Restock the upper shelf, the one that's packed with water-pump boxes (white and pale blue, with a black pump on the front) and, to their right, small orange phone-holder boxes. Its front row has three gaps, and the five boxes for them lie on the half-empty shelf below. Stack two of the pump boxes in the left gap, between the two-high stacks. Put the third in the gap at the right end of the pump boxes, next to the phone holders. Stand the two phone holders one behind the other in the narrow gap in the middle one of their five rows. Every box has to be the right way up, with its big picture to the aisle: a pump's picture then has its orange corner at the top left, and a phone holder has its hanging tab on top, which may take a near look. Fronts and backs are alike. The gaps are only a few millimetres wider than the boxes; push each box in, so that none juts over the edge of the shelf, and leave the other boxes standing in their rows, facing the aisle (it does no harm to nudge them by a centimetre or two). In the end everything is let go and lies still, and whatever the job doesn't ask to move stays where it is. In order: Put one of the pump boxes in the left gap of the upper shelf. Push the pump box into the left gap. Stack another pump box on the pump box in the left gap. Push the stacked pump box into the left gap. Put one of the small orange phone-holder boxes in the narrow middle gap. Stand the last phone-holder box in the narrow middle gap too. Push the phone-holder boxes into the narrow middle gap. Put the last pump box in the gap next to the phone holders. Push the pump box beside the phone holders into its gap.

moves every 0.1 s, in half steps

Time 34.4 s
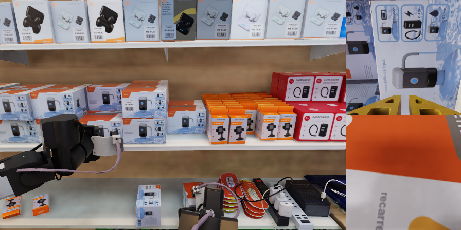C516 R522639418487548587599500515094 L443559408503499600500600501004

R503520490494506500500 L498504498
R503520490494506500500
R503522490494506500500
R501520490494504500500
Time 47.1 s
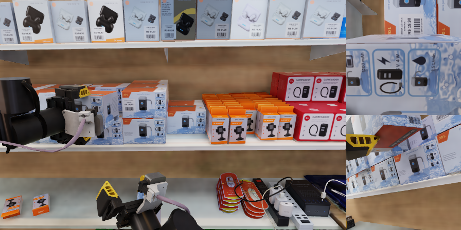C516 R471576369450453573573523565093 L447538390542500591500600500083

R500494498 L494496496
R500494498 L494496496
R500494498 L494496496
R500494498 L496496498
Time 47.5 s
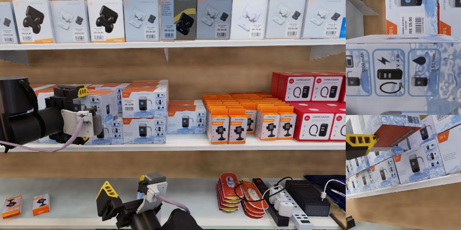C516 R471576369450453573573523565093 L446537390542500591500600500083

R500494498
R500496500
hold
hold
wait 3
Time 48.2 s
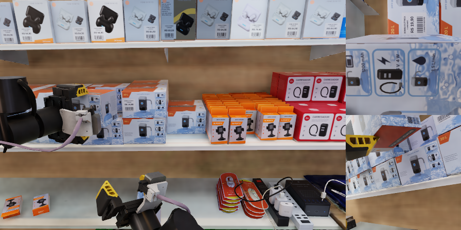C516 R471575369450453572572523565093 L446537389543500590500600500083

L509502520498504502490
L518504539500510502490
L515504557500508502490
L517506563500506502490
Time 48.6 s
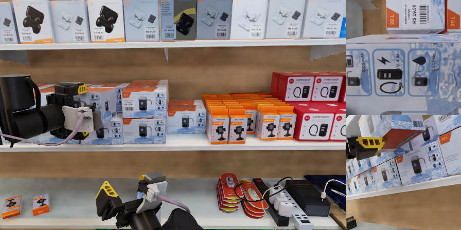C516 R470575369449452572572523566093 L444537397541500591500600500083

L490498543502496500490
L463488522504488496490
L463486516504478496490
L475494525502468498490
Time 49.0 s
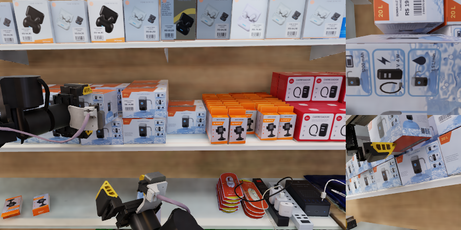C516 R470575369449452572572523566093 L443538402539502592498600499083

L488494531502462498490
L496494532502458498490
L502496530502466498490
L507494526502476498490
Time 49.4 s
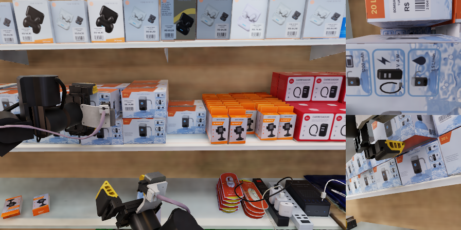C516 R470575369449452572572523566093 L445538406527502596498600499083

L508494530502488498490
L510494536502496496490
L512498535
L514500537
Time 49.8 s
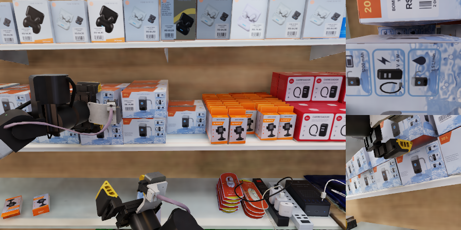C516 R470575369449452572572523566093 L447538412522502597498600499083

L515500523
L513498511
L506494504
L502492502
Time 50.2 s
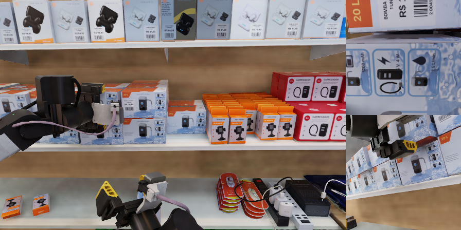C516 R470575369449453572572523566093 L448539414523503597497600498083

L502492502
L502492500
L502496500
hold
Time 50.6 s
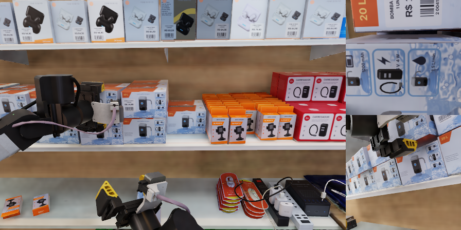C516 R470575369449453572572523566093 L448538414523501597498600499083

hold
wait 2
L502508500498500502490
L502516500496500504490
L502522500494500506514
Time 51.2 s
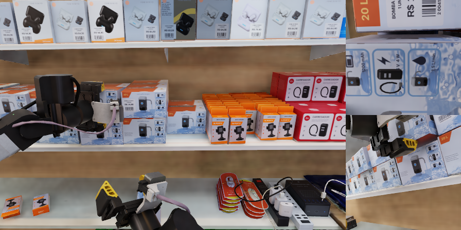C516 R470575369449453572572523566093 L448538414523501597499600499083

L500528500492500508512
L500526502492500508510
L500526500492500508500
L502524500492500508500
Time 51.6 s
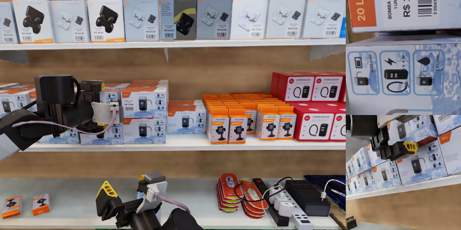C516 R470575369449453572572523566093 L448539414523502597498600499093

L502522500494500506500
L500518500494500506500
L500518500494500506500
L502516500496500504500
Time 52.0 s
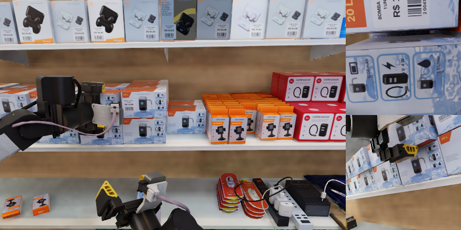C516 R470575369449453572572523566093 L448540414523504597496600497093

L502510500
L500510502
L500510502
L500510502
L500510502
L500508500
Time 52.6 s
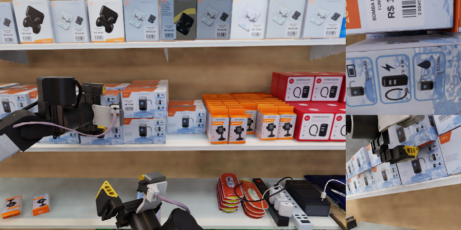C516 R470575369449453572572523566094 L448541414523505597495600496093

hold
hold
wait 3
L494504502498494502500
L486506505498490504500
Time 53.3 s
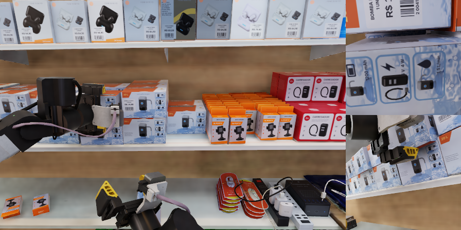C516 R470575369449453572572523566094 L448541414523505597495600496093

L490504493498486504500
L495504480500480504500
L502502470500480504500
L502502466500480504500
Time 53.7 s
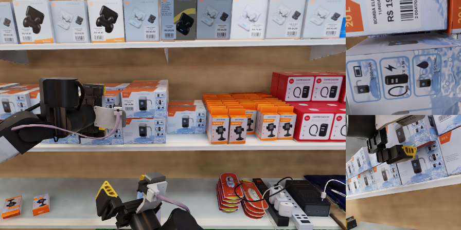C516 R470575369449453572572523566094 L449541411518504598495600497093

L512502463500488504500
L524502461500496504500
L507510474498504502500
L485518487498508500500
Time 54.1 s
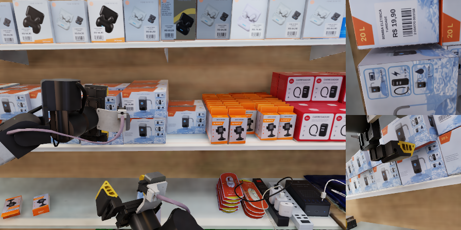C516 R470575369449453572572523566094 L452541405518503598494600498093

L474514495500510498460
L478506499502514496460
L482502505502514494460
L484506509500514496460
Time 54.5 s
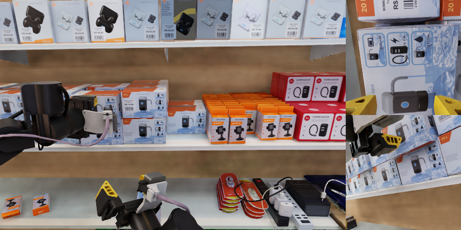C516 R470575369449453572572523566094 L445541404521501598498600500033

L499500524500512498464
L514490537500510498483
L522494545500508500500
L521492547500506498500
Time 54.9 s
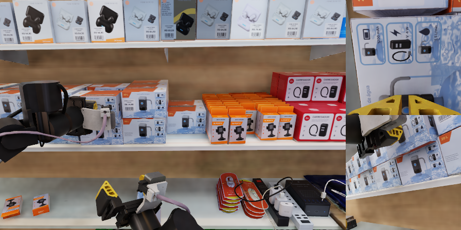C516 R470575369449453572572523566094 L444541408523500597498600500004

L512492545500504498500
L504486542500500498500
L504488532
L505490520
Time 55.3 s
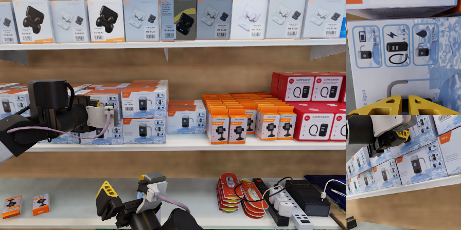C516 R470575369449453572572523566094 L444541414523501597498600500004

L507492512
L507490510
L505490510
L505490512
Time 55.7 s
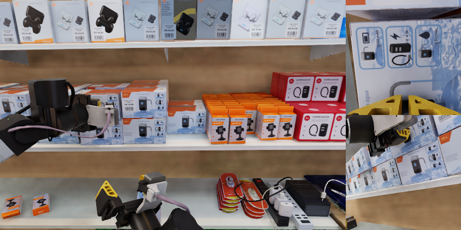C516 R470575369449453572572523566094 L444540415523500597498600500004

L504496508
L504500506
L502502504
L502504504
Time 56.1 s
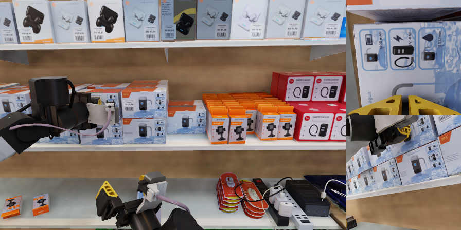C516 R470575369449453572572523566094 L445539415523500597499600500004

L502504502
L502504502
L502504502
L502504502
L502504502
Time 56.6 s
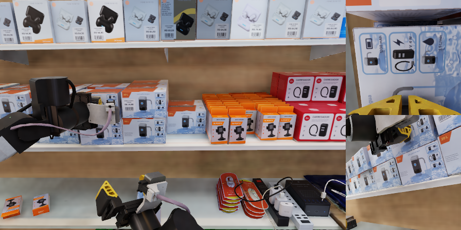C516 R470575369449453572572523566094 L445539415523500597499600500004

hold
hold
L490510470498496498500
L481518441496490494500
L470530433493488480500
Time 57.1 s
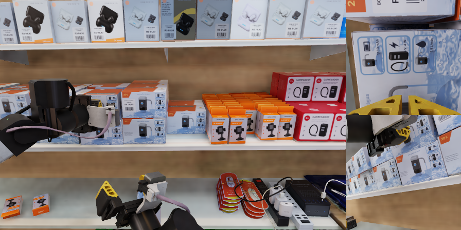C516 R470575369449453572572523566094 L445541411523502597500600498004

L457534440490484466500
L428566470485472451500
L411598493481462437500
L402626499478456427540
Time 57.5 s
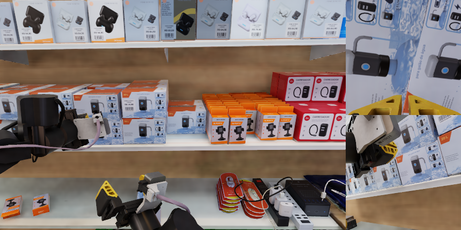C516 R470575369449453572572523566094 L438550406516505599518598492004

L394634496482454417540
L393636488487452413540
L393634484489452410540
L401636491491452410532
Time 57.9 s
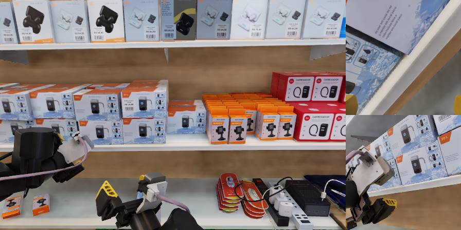C516 R470575369449453572572523566094 L420576406493517598561579491078

L408640497491454410513
L412646505495452412500
L416646506497452412500
L423654512497450414500
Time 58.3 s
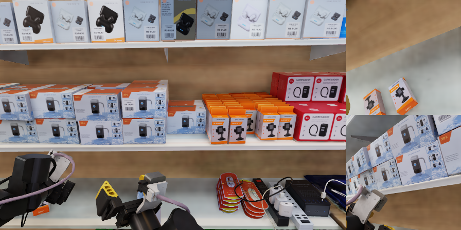C516 R470575369449453572572523566094 L404599407474528592588547510085

L427662518496448418500
L429660514494450424500
L430658508490452430500
L440626503493460444500
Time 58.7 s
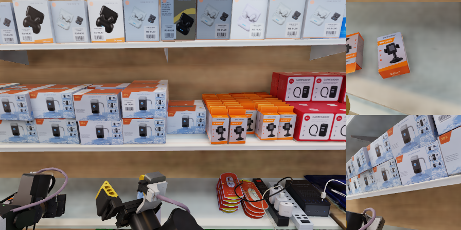C516 R470575369449453572572523566094 L390624411462545581592515535085

L450600505496468458500
L467552522503482474500
L476516535507492486500
L482510537504498494500
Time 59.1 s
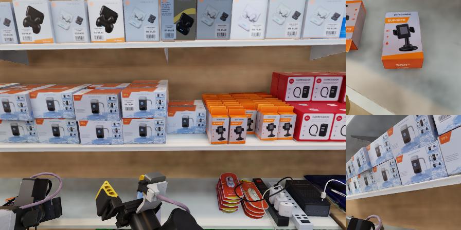C516 R470575369449453572572523566094 L384633414460551576589502546085

L482508533502498498500
L489496525
L495484514506500504500
L499476510508500504500
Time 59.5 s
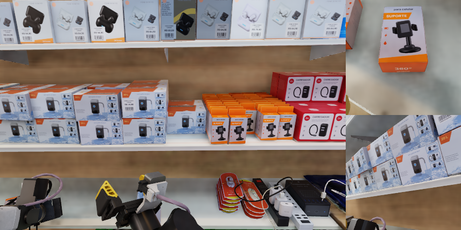C516 R470575369449453572572523566094 L382637418460554574588501547085

L498476508508500504500
L498478506506500504500
L498478506506500504500
L498480506506500504500
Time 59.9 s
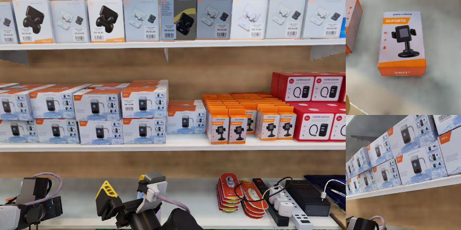C516 R470575369449453572572523566094 L382636418460553575588500547085

L498486502
L498490500
L498494498
L498494498
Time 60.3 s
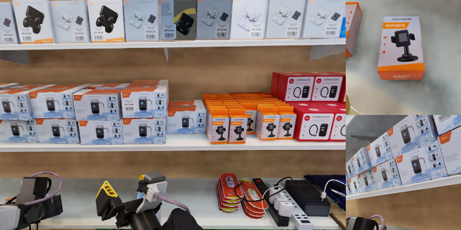C516 R470575369449453572572523566094 L382634419460552576588499547085

L498496498
hold
hold
hold
